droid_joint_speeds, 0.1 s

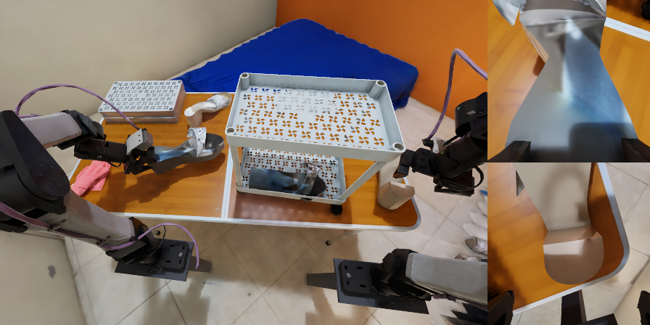R joints -18 81 62 -68 2 4, 232 -390 135, 5 -6 -100, -36 -93 4, 89. L joints 35 94 57 -63 46 103, 261 348 109, 31 -66 -69, -89 -45 3, 44. Camera -28 11 620, 50 10 -86, 11 -99 -5

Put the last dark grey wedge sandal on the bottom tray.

[0.00, 0.00, 0.00, 0.00, 0.00, 0.00, 0.00, 0.01, -0.03, -0.02, 0.04, 0.01, 0.01, 1.00]
